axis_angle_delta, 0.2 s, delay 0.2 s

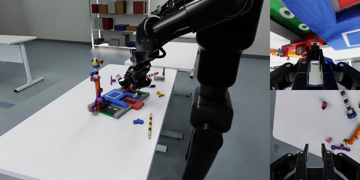R 495 -389 194, 46 14 -88, -53 83 -15, 31. L 452 -13 56, 54 -46 -71, 65 76 0, 17. Camera 28 912 470, 34 -85 -40, -93 -37 0

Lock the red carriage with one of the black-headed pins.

right position: 0.0 0.0 0.0; gripper: 3.1
left position: -0.1 0.0 -0.5; rotation: -0.25 0.47 0.85 0.1; gripper: 0.0
